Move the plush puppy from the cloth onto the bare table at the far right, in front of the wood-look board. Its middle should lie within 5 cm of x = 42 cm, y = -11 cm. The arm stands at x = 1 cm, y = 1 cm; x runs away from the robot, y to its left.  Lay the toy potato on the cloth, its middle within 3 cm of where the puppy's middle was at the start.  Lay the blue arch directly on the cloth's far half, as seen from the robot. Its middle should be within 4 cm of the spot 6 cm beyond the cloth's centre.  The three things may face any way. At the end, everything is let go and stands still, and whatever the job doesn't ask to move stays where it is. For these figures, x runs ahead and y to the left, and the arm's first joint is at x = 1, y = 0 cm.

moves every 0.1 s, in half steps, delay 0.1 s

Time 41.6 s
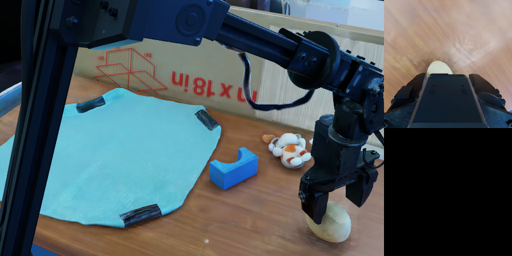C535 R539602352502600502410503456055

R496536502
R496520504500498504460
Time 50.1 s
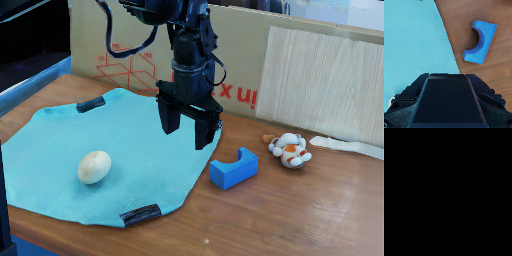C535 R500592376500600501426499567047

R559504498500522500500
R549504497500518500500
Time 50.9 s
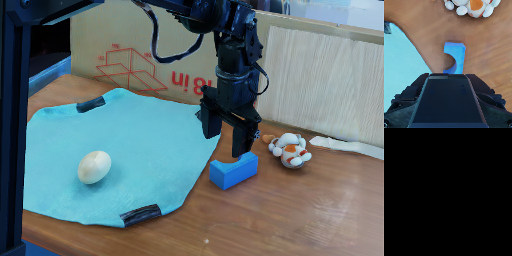C535 R510595376499600500438499578047

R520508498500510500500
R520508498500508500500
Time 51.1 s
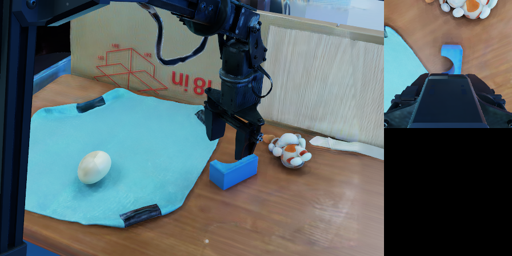C535 R511596376498600499440500580047

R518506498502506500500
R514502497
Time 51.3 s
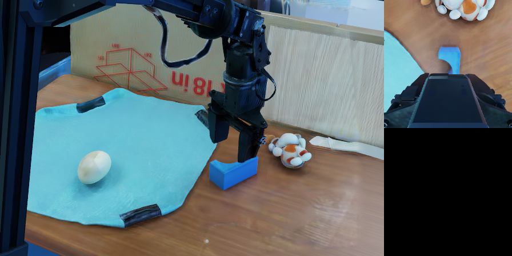C535 R512597376498600499441500581047

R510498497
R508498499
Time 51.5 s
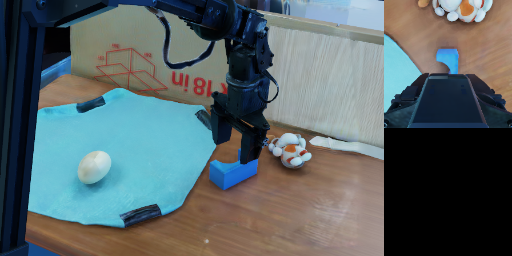C535 R513597376498600499441500581047

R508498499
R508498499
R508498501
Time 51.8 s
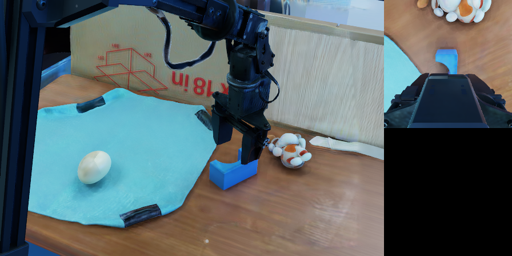C535 R513597375499600500442499581047

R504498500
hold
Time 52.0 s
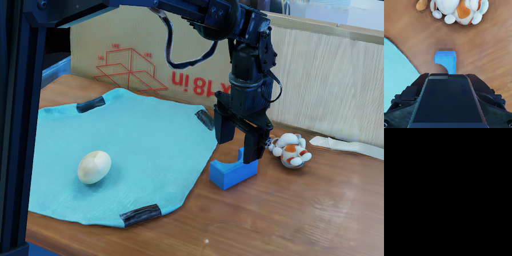C535 R514596376499600500442499581047

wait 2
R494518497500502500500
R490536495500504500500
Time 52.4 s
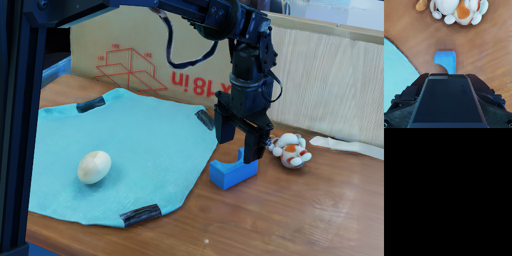C535 R514597376500600502442499581047

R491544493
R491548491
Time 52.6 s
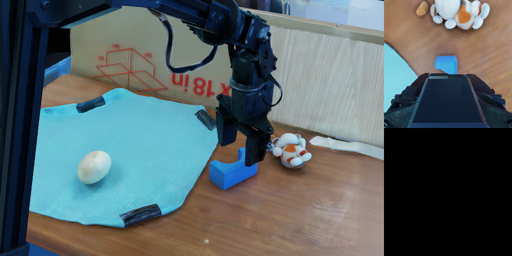C535 R514601376501600502443498582047

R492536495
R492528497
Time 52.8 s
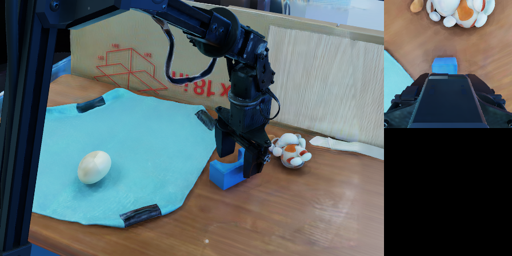C535 R514604376500600502443499582047

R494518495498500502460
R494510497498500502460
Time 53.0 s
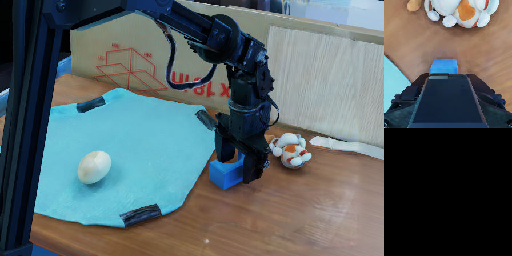C535 R514606376500600502443499582033

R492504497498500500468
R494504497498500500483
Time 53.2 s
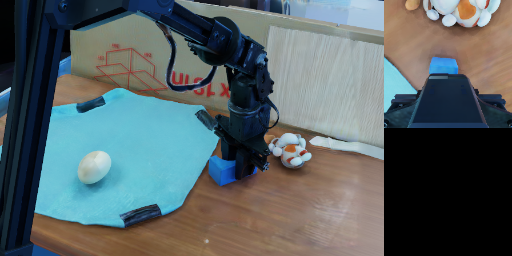C535 R514606376500600502443499582017

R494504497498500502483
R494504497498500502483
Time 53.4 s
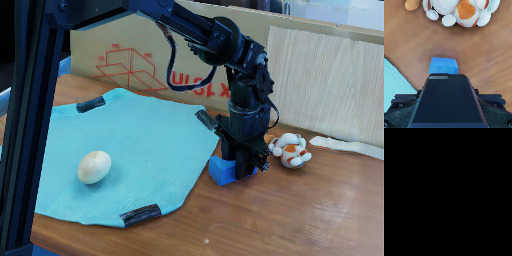C535 R514606376500600502444499583017

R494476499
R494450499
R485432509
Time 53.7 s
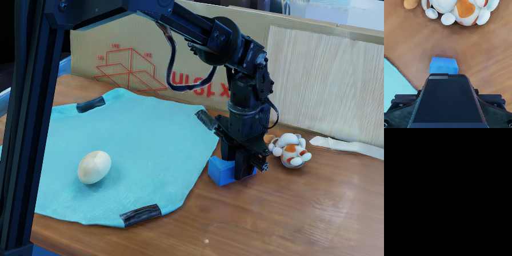C535 R513605374498600498444500583017

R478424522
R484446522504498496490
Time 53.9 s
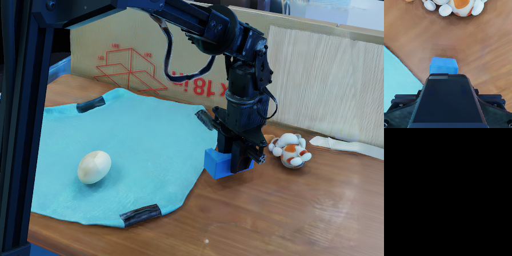C535 R511598375497600498445500584017

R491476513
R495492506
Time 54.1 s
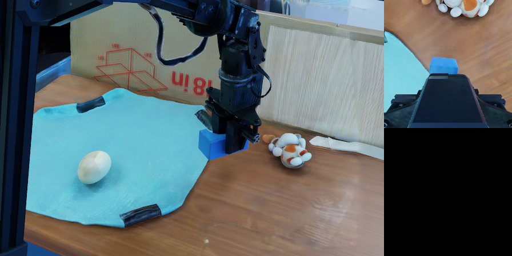C535 R510596377498600499445500583017

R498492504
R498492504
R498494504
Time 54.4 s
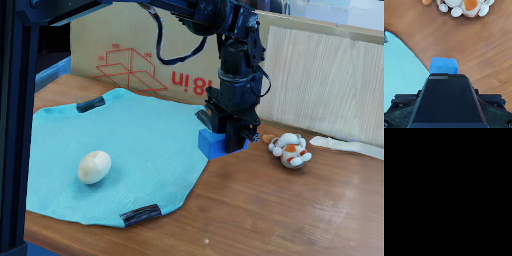C535 R510595377498600499444500583017

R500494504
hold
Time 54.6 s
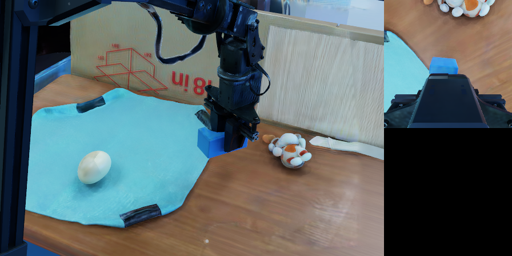C535 R510595377498600499444500583017

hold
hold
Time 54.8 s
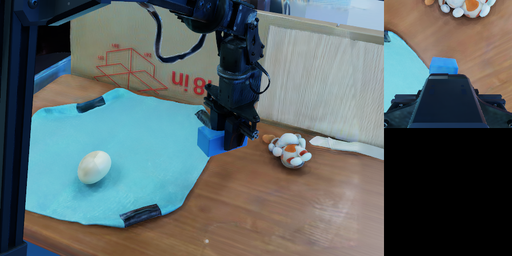C535 R510595377498600500444500583017

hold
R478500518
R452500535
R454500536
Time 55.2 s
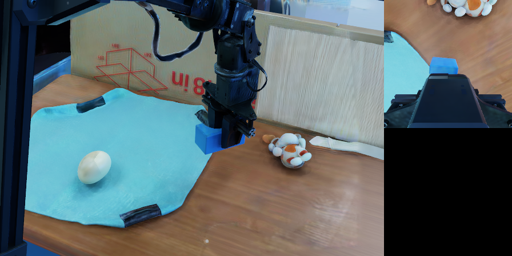C535 R507594380499600500446499584017

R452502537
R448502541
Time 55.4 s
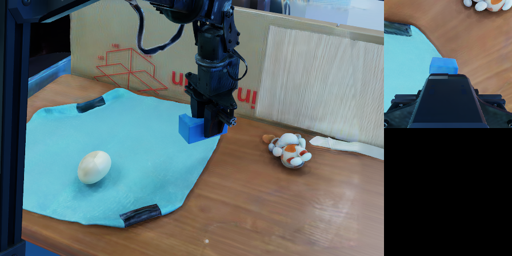C535 R502593384499600501445499584017

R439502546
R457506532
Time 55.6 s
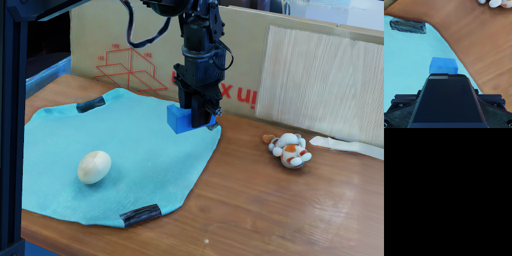C535 R497592388499600501445498584017

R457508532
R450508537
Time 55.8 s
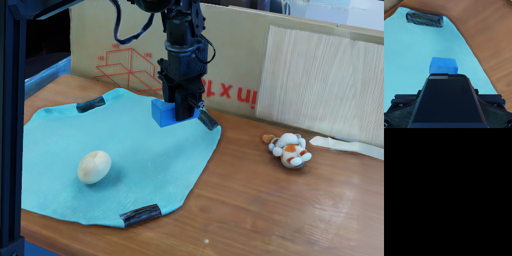C535 R493592391499600501445498584017

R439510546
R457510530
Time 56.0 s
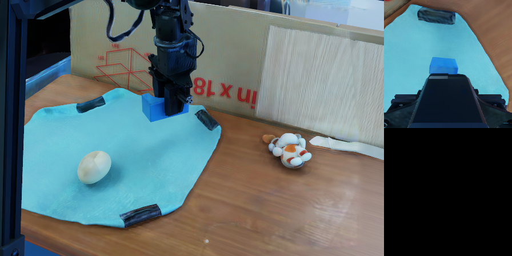C535 R488593396499600502445498584017

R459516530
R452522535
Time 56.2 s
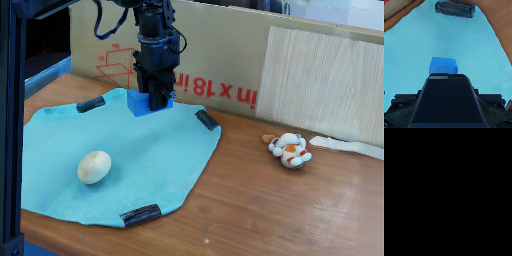C535 R484593399499600502445498584017

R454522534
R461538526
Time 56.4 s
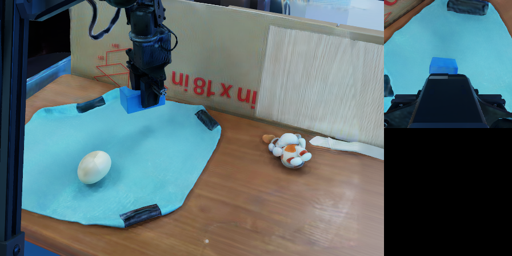C535 R479595402499600501444498583017

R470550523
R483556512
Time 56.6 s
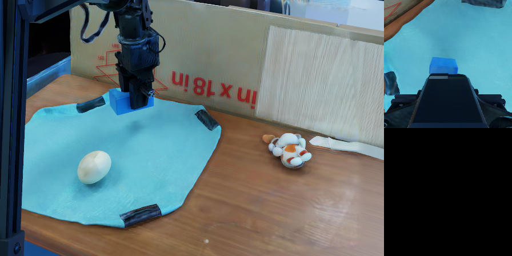C535 R477599404499600500445499583017

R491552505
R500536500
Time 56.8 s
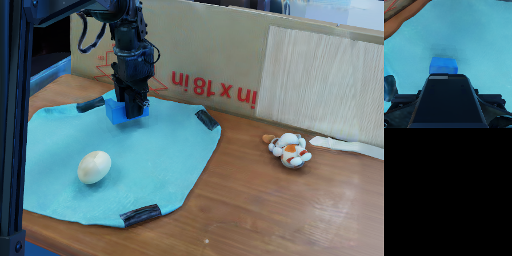C535 R475603406499600501444499583017

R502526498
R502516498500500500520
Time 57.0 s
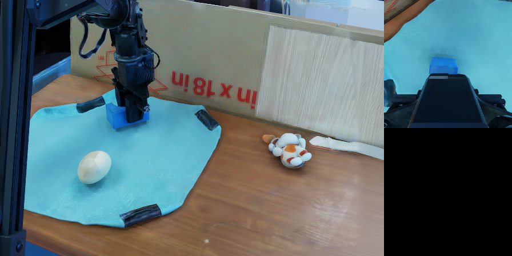C535 R475604406499600501444499583017

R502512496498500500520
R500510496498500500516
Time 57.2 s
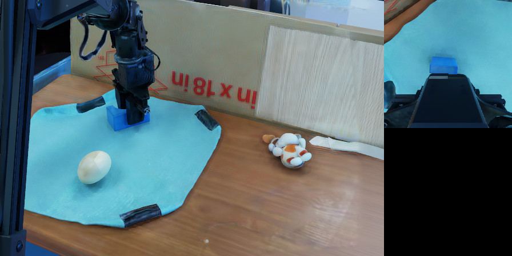C535 R475605406499600502444498583034

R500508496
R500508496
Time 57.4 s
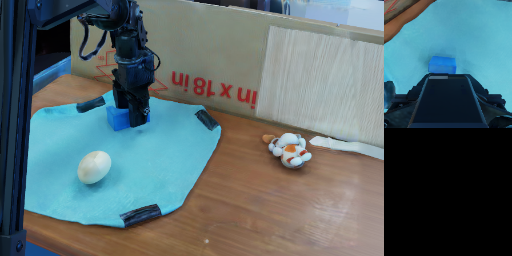C535 R475605406499600502444498583035

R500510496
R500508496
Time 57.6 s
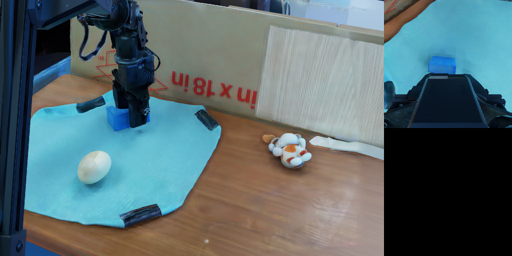C535 R475605406499600501444499583035

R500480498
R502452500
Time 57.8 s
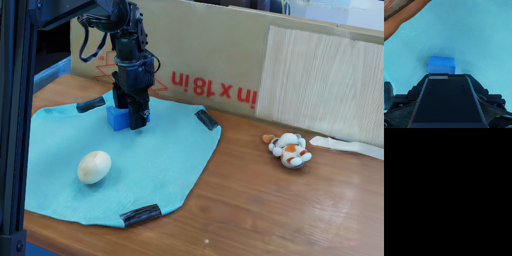C535 R475606406499600501444499583035

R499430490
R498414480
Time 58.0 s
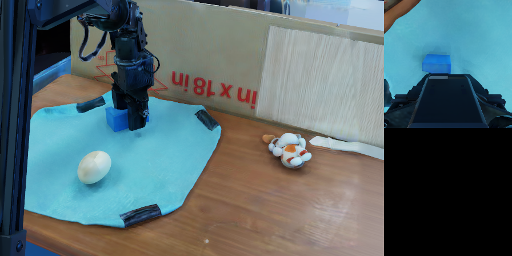C535 R475602404499600497444501583035

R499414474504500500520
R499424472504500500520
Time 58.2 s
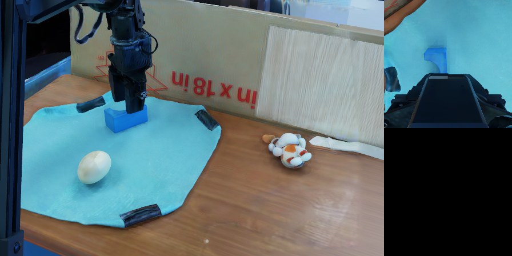C535 R475592402499600500444499583044

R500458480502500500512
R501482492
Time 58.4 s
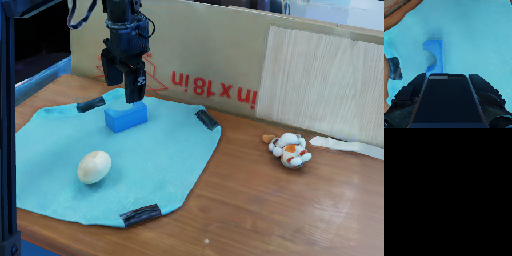C535 R475588400499600501444499583055

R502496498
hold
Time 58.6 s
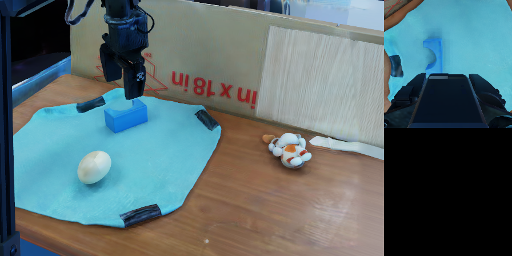C535 R474588400499600501444499583055

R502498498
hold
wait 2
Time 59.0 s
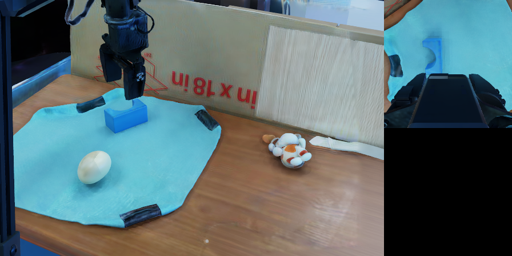C535 R474588400499600501444499583055

hold
hold
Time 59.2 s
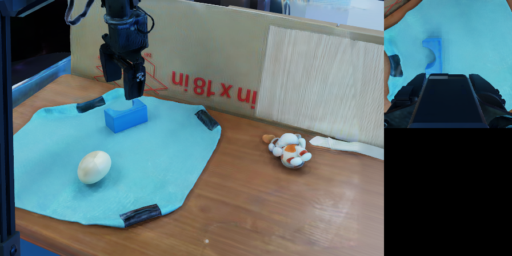C535 R474588400499600501444499583055

hold
hold
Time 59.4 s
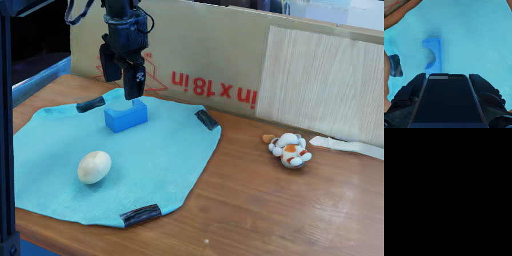C535 R474588400499600500444499583055

hold
hold
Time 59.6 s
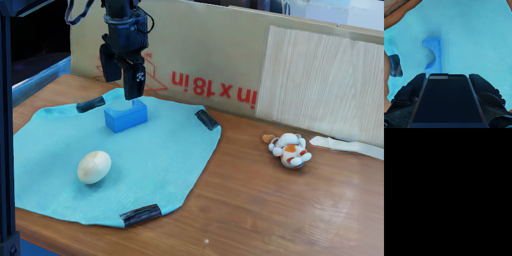C535 R474588400499600500444499583055

hold
hold
